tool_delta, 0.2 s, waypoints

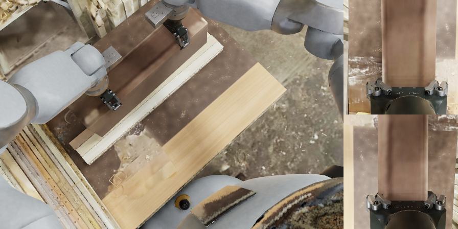R -4 1051 515, -6 100 0, -68 -4 73, 83. L -194 1069 339, 1 100 8, 68 5 -73, 85. Camera 1246, 0 97 26, 100 0 0

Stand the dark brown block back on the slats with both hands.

R496502499498499502459 L499509504498500501459
